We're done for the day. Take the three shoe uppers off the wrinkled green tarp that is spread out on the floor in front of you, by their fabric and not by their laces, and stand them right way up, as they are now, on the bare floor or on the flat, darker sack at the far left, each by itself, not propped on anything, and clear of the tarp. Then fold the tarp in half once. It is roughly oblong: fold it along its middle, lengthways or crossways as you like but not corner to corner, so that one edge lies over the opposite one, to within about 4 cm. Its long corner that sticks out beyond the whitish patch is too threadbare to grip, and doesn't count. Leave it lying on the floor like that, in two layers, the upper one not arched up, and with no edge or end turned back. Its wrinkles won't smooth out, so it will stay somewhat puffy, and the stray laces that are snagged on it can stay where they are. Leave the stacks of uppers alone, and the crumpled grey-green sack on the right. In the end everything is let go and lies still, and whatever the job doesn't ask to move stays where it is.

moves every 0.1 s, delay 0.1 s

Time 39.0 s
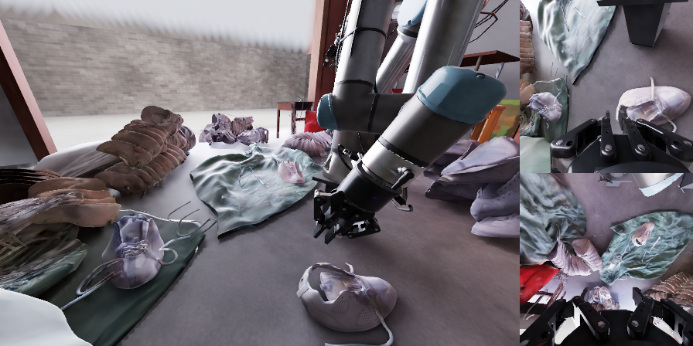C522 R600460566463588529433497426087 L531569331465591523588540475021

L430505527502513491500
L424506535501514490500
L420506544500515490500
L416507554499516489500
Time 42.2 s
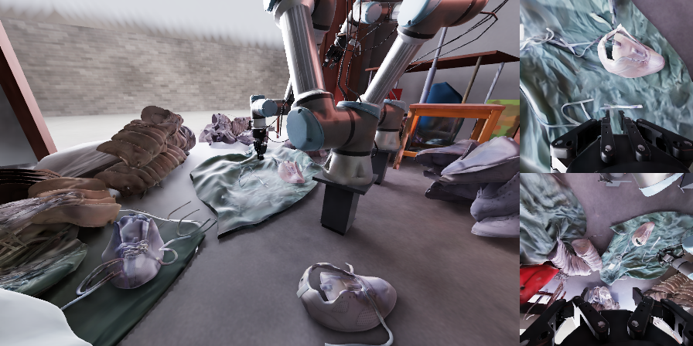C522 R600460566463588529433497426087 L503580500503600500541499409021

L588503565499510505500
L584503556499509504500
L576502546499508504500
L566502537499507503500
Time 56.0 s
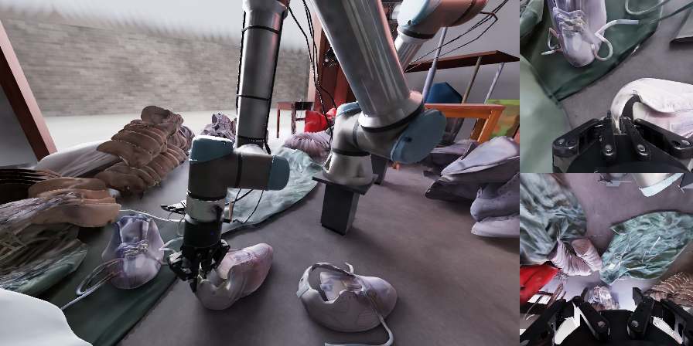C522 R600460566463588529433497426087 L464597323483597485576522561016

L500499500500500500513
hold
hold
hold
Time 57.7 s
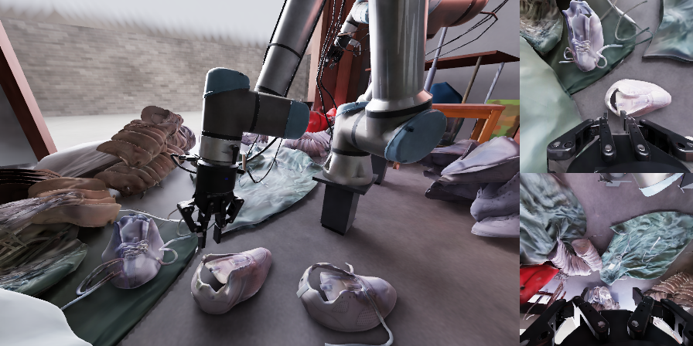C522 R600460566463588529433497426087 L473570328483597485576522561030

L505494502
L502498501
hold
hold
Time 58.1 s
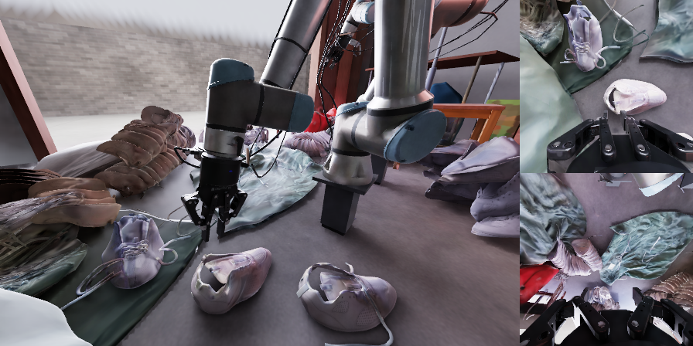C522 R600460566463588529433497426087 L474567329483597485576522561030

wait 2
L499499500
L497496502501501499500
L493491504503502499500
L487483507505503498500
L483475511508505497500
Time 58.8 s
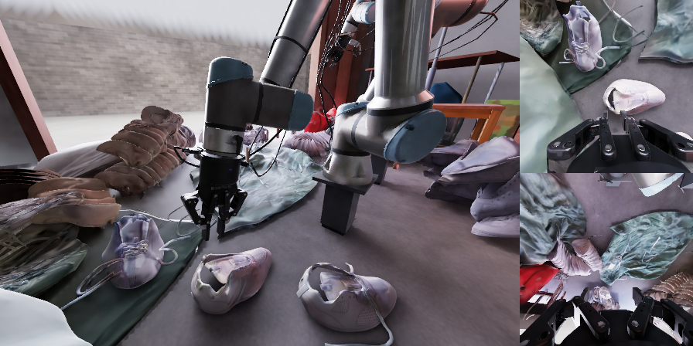C522 R600460566463588529433497426087 L474567330484598486577521560030

L480465514510506496500
L478455518511507496500
L479445521513507495500
L481435524514508495500
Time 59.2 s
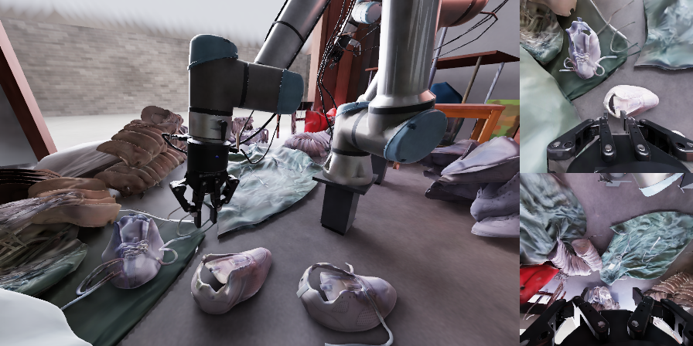C522 R600460566463588529433497426087 L470559333487599494580514558030

L484425527516508495500
L489416530516508495500
L495408532517508496500
L501403534517507496500
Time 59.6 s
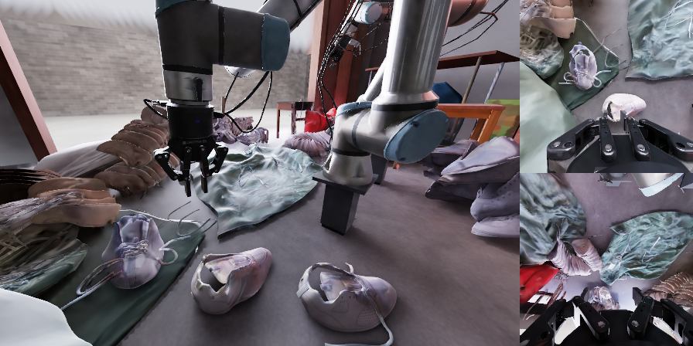C522 R600460566463588529433497426087 L466545338491599506584505554030

L508400534517507497500
L514399535517507497500
L519401534516506497500
L522406533515505498500
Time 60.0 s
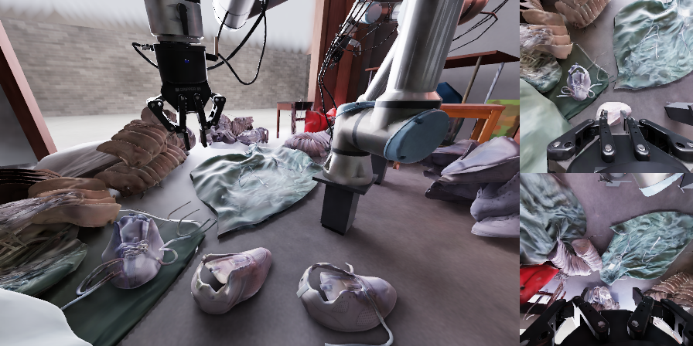C522 R600460566463588529433497426087 L467520347495597522587493548030

L524414530513504498500
L523425527512504499500
L521438522509503499500
L516455516507502500500
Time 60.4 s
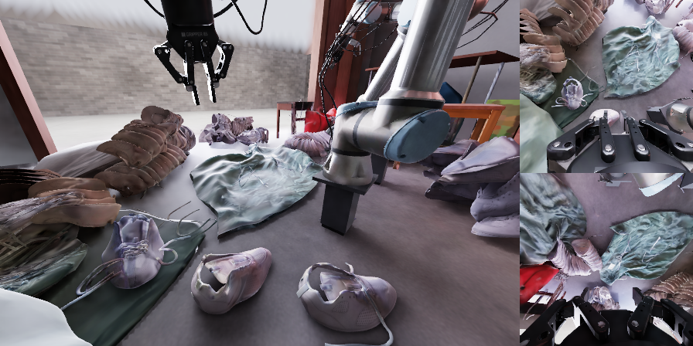C522 R600460566463588529433497426087 L471501354498595532589487544030

L510470510504501500500
L506483506
L503490503
L501495501
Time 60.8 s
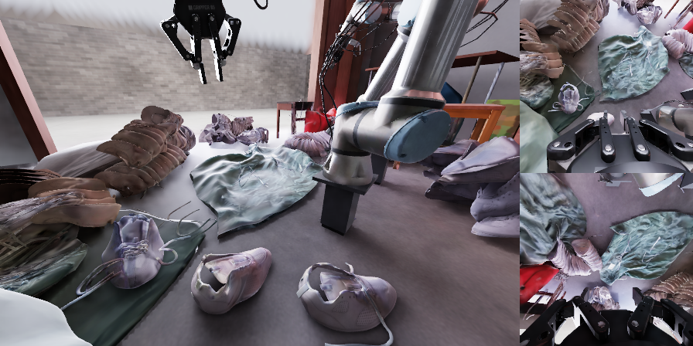C522 R600460566463588529433497426087 L475491358499593537589484542030

L500497501
L499498500
hold
hold
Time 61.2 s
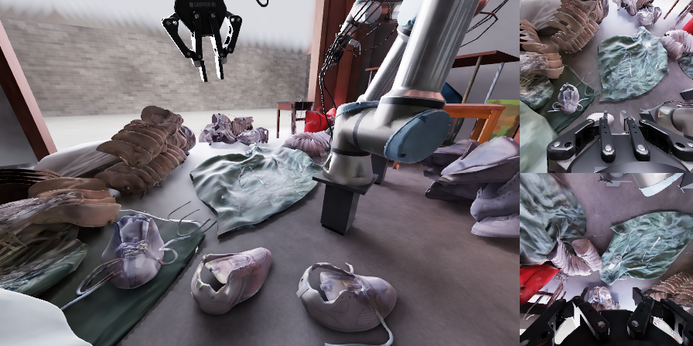C522 R600460566463588529433497426087 L476490358499593537589484542030

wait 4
R498502501
R492507503500497499500
R481515506499493499500
R468527509499488498500
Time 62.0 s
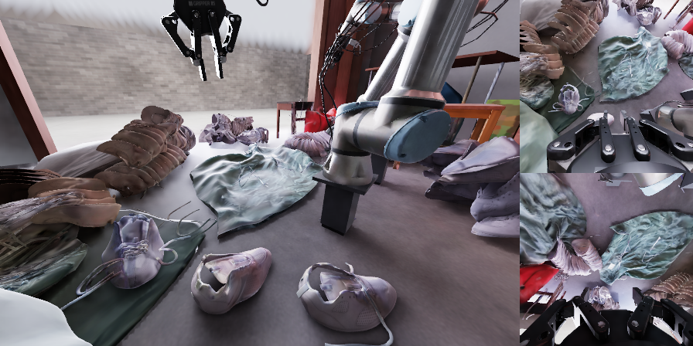C522 R600460567463588529434497425087 L475489358499593537589484542030

R452539509498483497500
R436553507498478496500
R419567499498473495500
R404582488498469494500
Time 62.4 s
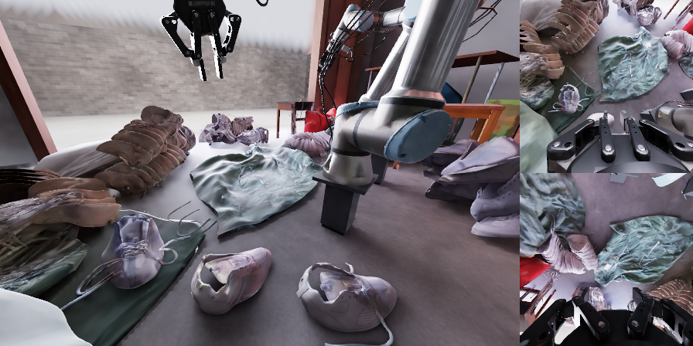C522 R589468569462589523444497417087 L475489358499593537589484542030

R422567486498475495500
R413578472498472495500
R405590454498469494500
R423574458499475495500
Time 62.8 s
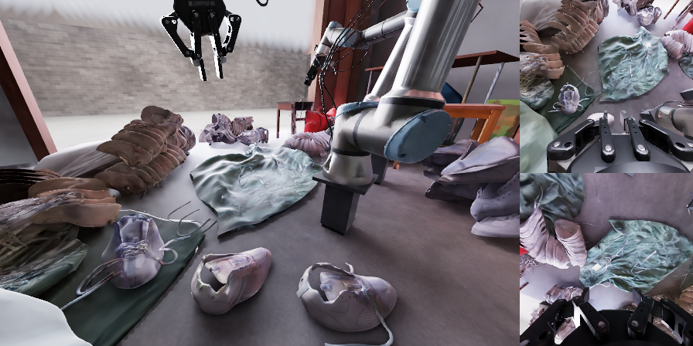C522 R569486566461591513464498407087 L475489358499593537589484542030

R415590438499471494500
R438568449500479496500
R431585427500474495500
R449566441500480496500
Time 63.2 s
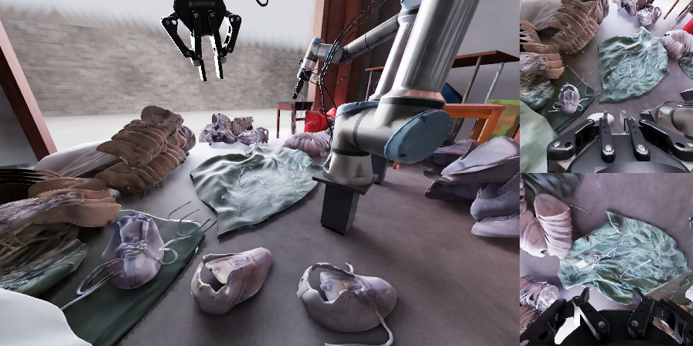C522 R549505554464593503486498401087 L475490358499593537589484542030

R442585415501474495500
R458566432501480496500
R455586404501474495500
R468567424501480496500
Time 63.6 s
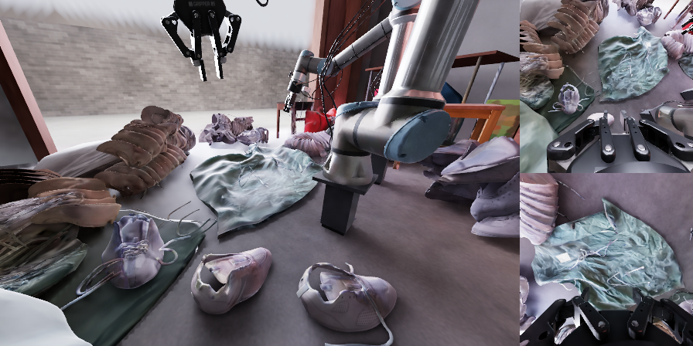C522 R536523537467594497505499400087 L475490358499593537589484542030

R469585396501474495500
R479566418501480496500
R485583392502475495500
R492564416502481496500
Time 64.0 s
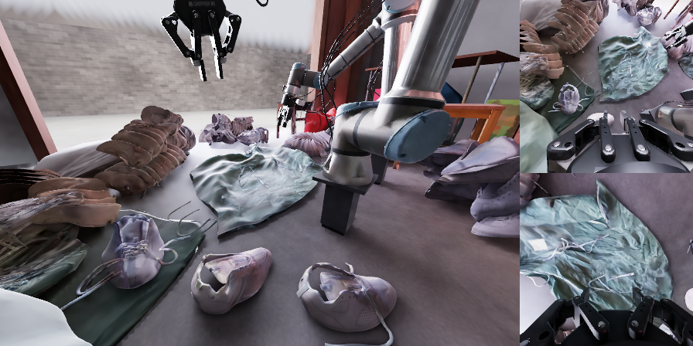C522 R528541515471595492524499403087 L475490358499593537589484542030

R500579393502476495500
R503561418502481496500
R514574398502477496500
R527582385503473496500
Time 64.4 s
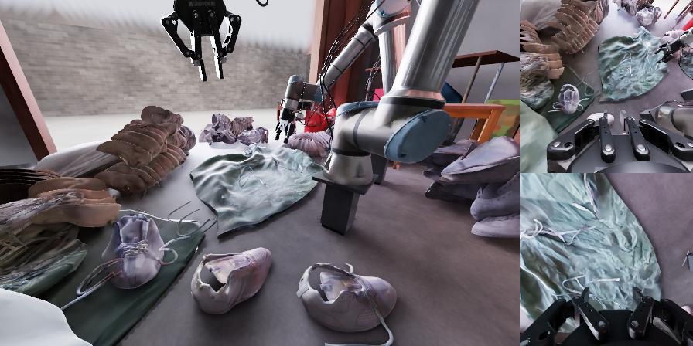C522 R526558492477597489541499409087 L475490358499593537589484542030

R525567406503478497500
R536572399503476496500
R545570402503476496500
R538555424503482497500
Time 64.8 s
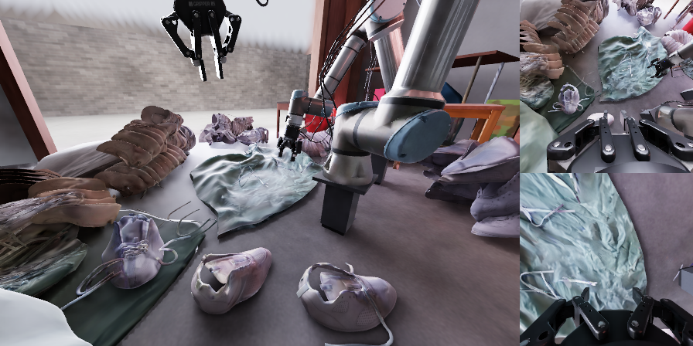C522 R531574471481597487556500417087 L475490358499593537589484542030

R543554427503482497500
R544549435503483498500
R542543443502485498500
R535534456502488499500
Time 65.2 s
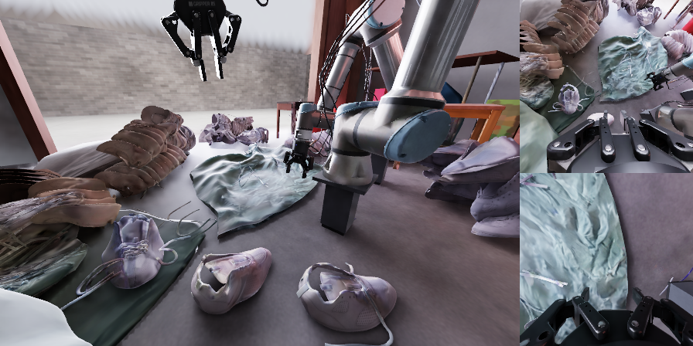C522 R542589449486598487570500429087 L475490358499593537589484542030

R525523471501492499500
R516514483501495499500
R509507491500497499500
R505504496
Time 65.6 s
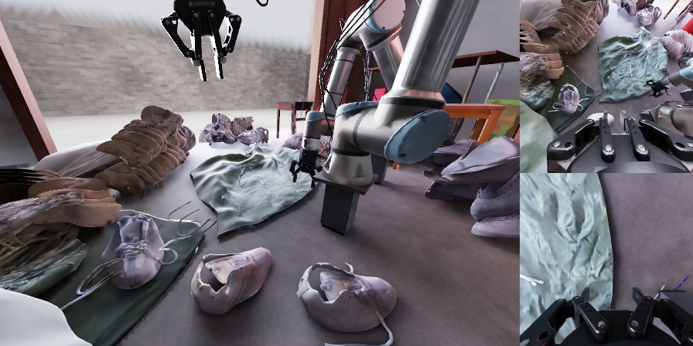C522 R549595441488598487575500434087 L475490358499593537589484542030

R503502498
R502501499
hold
hold
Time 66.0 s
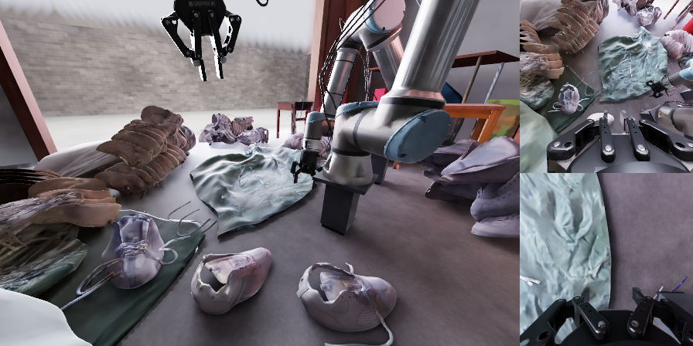C522 R550596440489598486576500435087 L475490358499593537589484542030

hold
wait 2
R499504500501500500460
R499508501501500501460
R499510501501500501460
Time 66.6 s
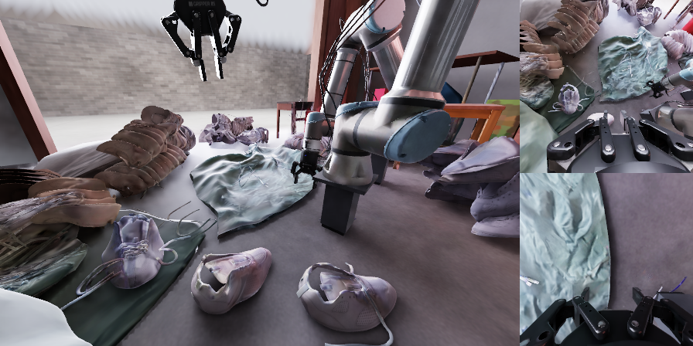C522 R550596440489599486576499435087 L475490358499593537589484542030

R498511501
R498511500500500501460
R497510500500500500469
R497510500500500500483
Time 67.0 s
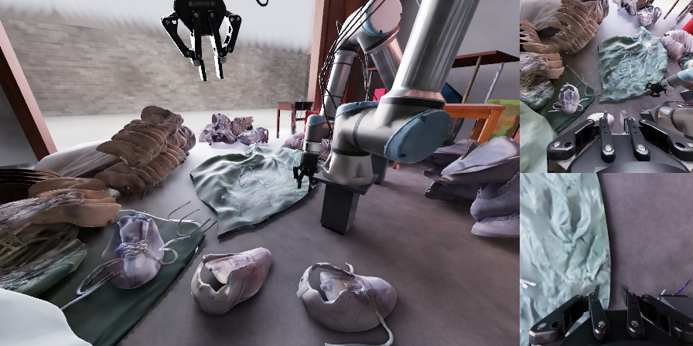C522 R550599440489599487576500436048 L475490358499593537589484542030

R497509500500500500484
R498508500500500501492
R498507500
R498506500
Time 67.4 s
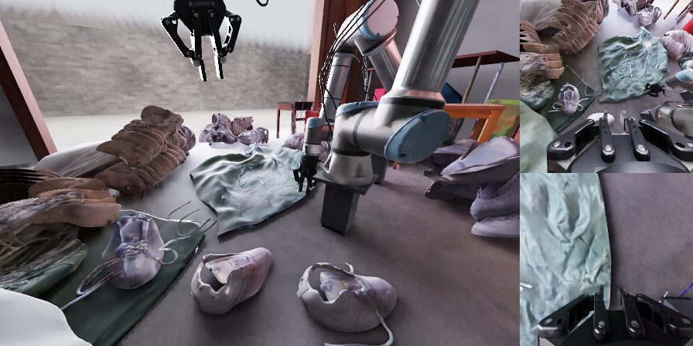C522 R550601440489599487576500436031 L475490358499593537589484542030

R498506501
R498506501
R498505501
R498504501
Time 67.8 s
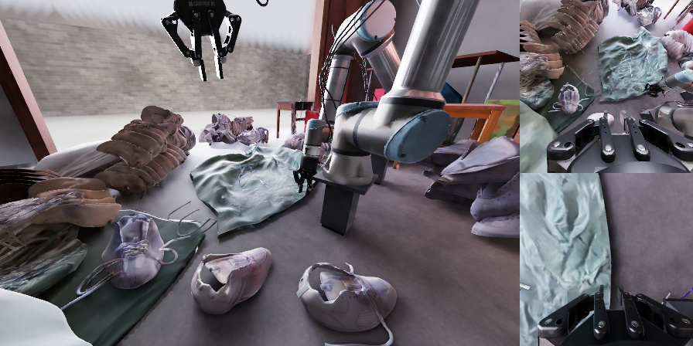C522 R550603440489599487577500436031 L475490358499593537589484542030

R497503500
R497503500
R497503500
R498504500
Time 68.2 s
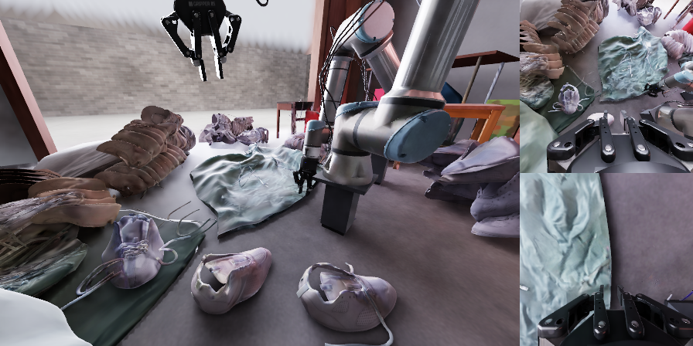C522 R550604440489599487577500436031 L475490358499593537589484542030

R498504500
R498504500
R498504500
R498503500
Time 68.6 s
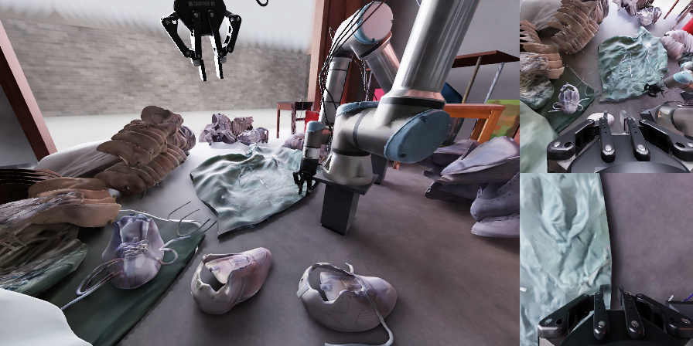C522 R550605440489599487577500436031 L475490358499593537589484542030

R498503500
R498502500
R498502500
R498501500
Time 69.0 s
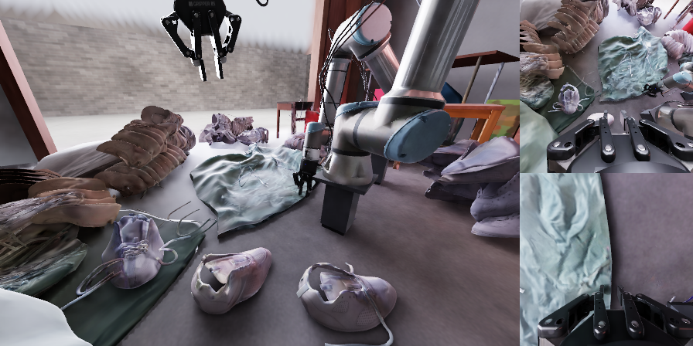C522 R550606440489599487577500436031 L475490358499593537589484542030

R498500500
R498500500
R498500500
R498500500
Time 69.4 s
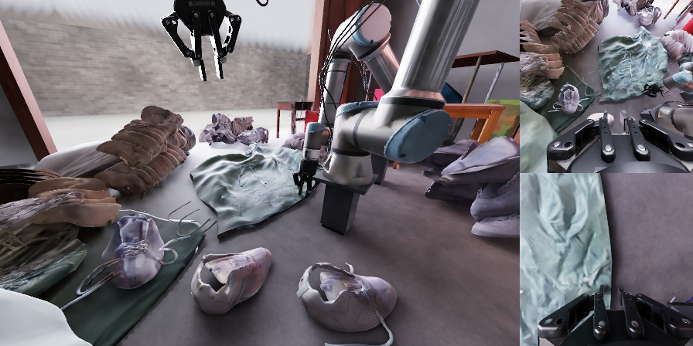C522 R550606440489599487577500436031 L475490358499593537589484542030

hold
hold
R499499501500501500468
R500499501500500500468
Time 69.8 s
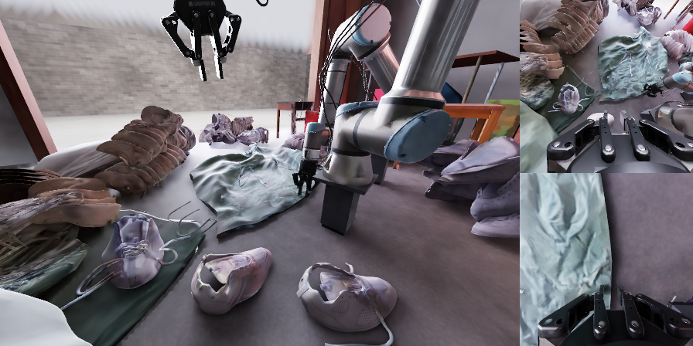C522 R549606440488598487576500436031 L475490358499593537589484542030

R500499501500500499468
hold
R500499500500500499480
R500499500500500500490
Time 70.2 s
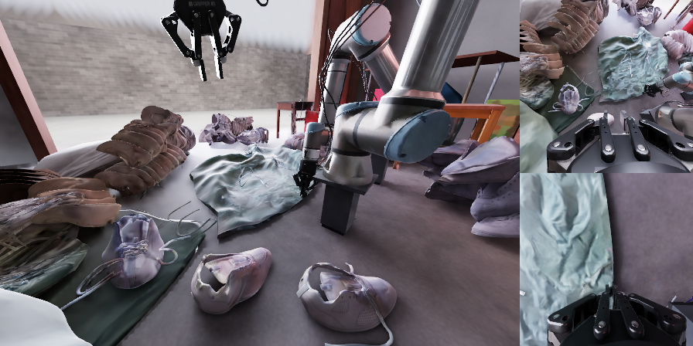C522 R549606440489599487576500435009 L475490358499593537589484542030

R500499500500500500490
R500500500500500500490
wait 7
R499494500
R499489501
R498483502
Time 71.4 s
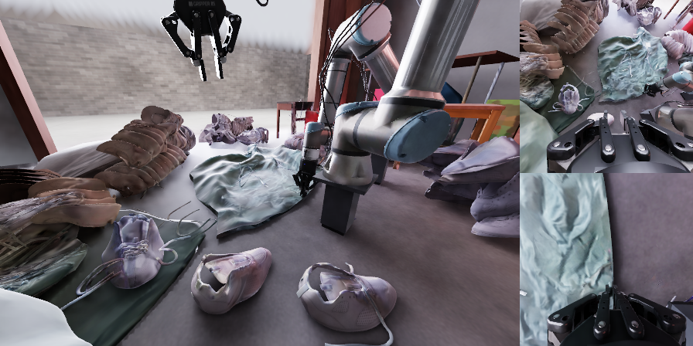C522 R549606440489599487576500435009 L475490358499593537589484542030

R497478503
R497476503
R497475503
R497475503
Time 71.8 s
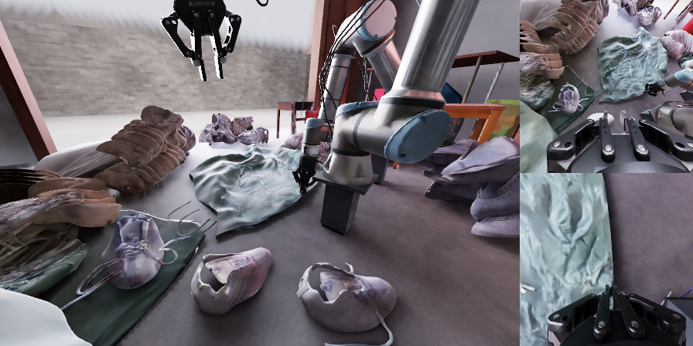C522 R549601441489599487576500435009 L475490358499593537589484542030

R497476503
R496477505500501501491
R495477506
R494477507
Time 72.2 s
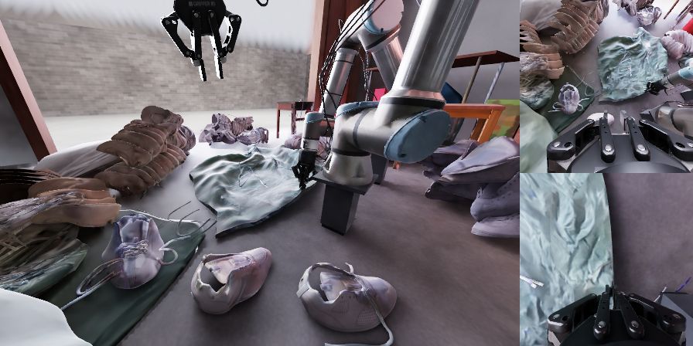C522 R548596442489599487576500435009 L475490358499593537589484542030

R494477507
R494477508501501501491
R493477508
R493476508
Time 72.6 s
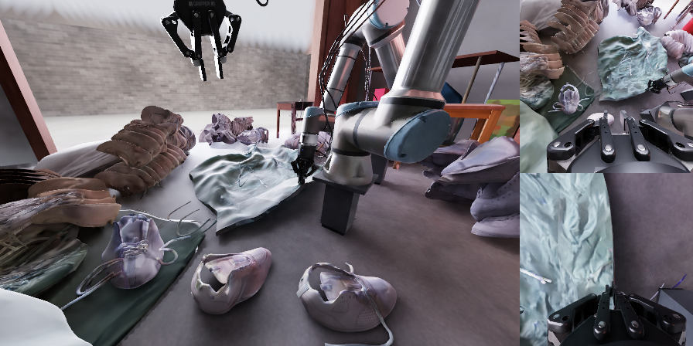C522 R546590443488598487576501435009 L475489358499593537589484542030

R493478508
R491478508
R490479509501501501491
R489479510
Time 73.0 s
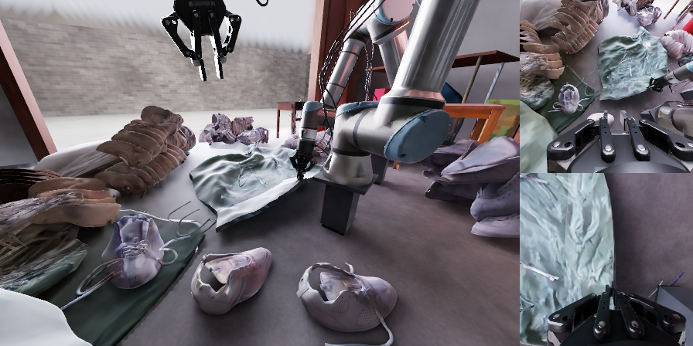C522 R545585445488599488575501434009 L475489358499593537589484542030

R489479511
R489479511
R489479512501501501491
R489479512
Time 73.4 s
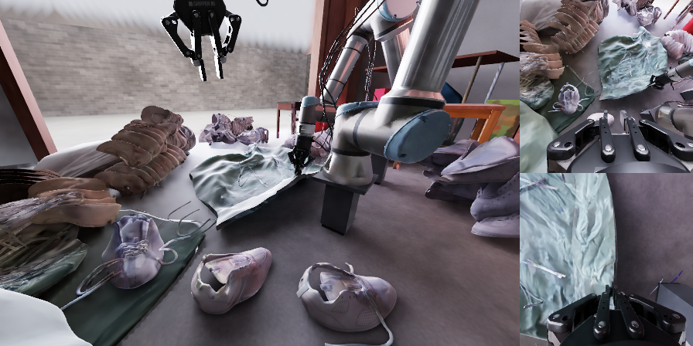C522 R542581447487599489575502434009 L475489358499593537589484542030

R489480511
R489480511501502501491
R488480511
R488480512
